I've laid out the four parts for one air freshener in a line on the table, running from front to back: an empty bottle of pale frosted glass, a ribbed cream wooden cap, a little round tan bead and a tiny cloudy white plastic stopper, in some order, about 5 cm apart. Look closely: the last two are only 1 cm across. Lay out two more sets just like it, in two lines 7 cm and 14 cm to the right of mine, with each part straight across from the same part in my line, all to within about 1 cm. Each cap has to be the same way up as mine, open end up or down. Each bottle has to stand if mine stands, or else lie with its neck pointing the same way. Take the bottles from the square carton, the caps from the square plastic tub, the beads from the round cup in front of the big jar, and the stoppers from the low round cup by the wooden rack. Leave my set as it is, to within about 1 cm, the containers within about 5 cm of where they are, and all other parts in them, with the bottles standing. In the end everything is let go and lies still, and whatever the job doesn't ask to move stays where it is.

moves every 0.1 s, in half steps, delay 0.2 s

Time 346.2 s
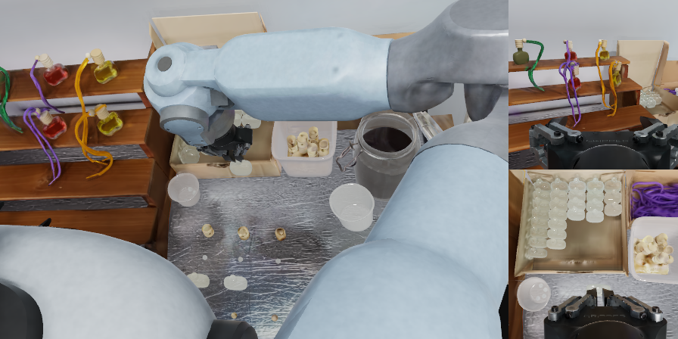C556 R462685366502597525600500493009e546594327 L378664347538526589592497462103e368619196

R528530365e534496475
R528530365e528492479
R532528369
R526532387
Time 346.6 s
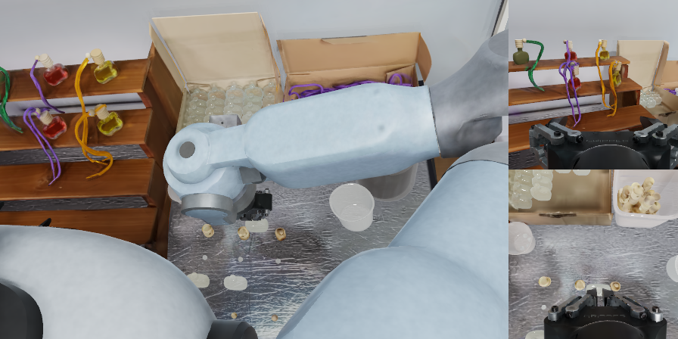C556 R468692340501597525600500494009e554597321 L378664347538526589592497462103e368619196

R521540404496496500500
R511536449e495498507
R504532478e484488520
R503512506
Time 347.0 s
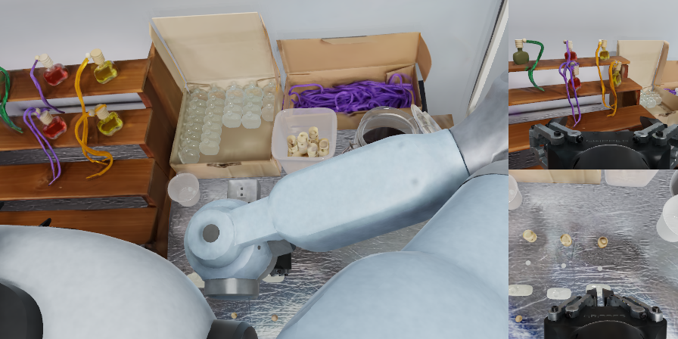C556 R472699321501597523600501496009e557599318 L378664347538526589592497462103e368619196

R504504504
hold
hold
hold
